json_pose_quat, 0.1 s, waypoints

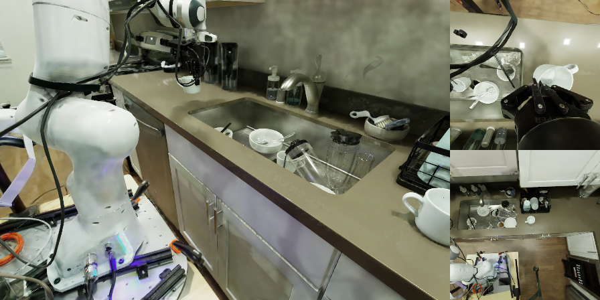R 517 395 115, -2 4 -100, -5 100 4, 7. Camera -20 -489 354, 54 68 -50, 78 -62 0
{"arm": {"position": [0.517, 0.395, 0.115], "rotation": [0.010, 0.027, -0.999, -0.021], "gripper": 0.007}}

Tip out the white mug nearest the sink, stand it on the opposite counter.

{"arm": {"position": [0.537, 0.457, 0.082], "rotation": [0.001, -0.004, -0.999, -0.036], "gripper": 0.000}}
